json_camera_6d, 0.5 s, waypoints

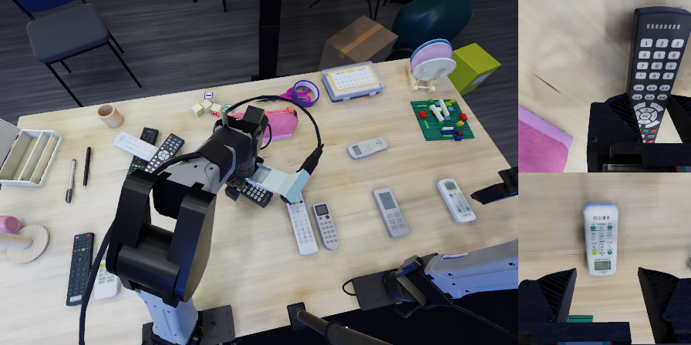R 555 56 577, -8 42 90, -98 15 -16, 74. L -47 33 686, -5 39 92, -55 76 -35, 46. Camera 661, 0 -41 -91
{"right": {"position": [0.555, 0.056, 0.577], "rotation": [0.202, 0.895, -0.399, -0.976, 0.151, -0.155], "gripper": 0.074}, "left": {"position": [-0.047, 0.033, 0.686], "rotation": [0.836, 0.520, -0.175, -0.546, 0.759, -0.354], "gripper": 0.046}}

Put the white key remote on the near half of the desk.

{"right": {"position": [0.555, 0.056, 0.577], "rotation": [0.202, 0.895, -0.398, -0.976, 0.151, -0.156], "gripper": 0.074}, "left": {"position": [-0.045, 0.037, 0.685], "rotation": [0.829, 0.517, -0.213, -0.558, 0.750, -0.354], "gripper": 0.000}}
